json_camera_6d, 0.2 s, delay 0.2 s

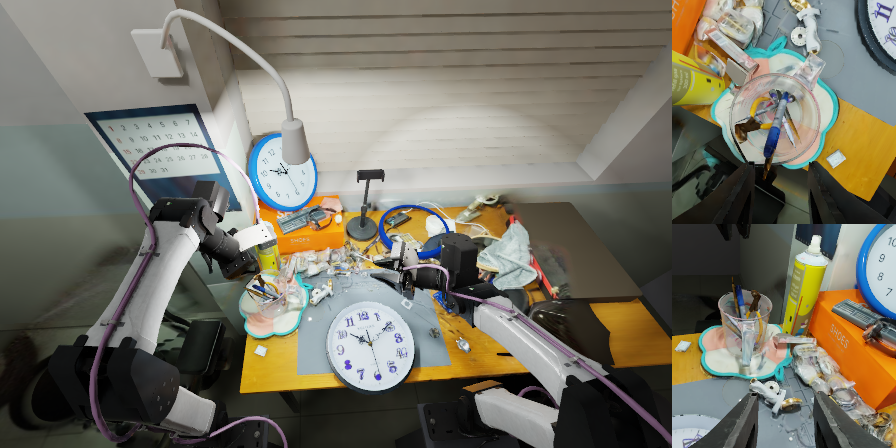R 99 109 682, -92 -6 39, 27 -82 50, 27. L -196 99 675, 32 47 83, 52 64 -56, 27. Camera 822, 0 -65 -76
{"right": {"position": [0.099, 0.109, 0.682], "rotation": [-0.291, -0.569, -0.769, 0.273, -0.820, 0.504], "gripper": 0.027}, "left": {"position": [-0.196, 0.099, 0.675], "rotation": [0.793, -0.608, 0.035, 0.518, 0.643, -0.564], "gripper": 0.027}}

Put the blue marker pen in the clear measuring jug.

{"done": true}
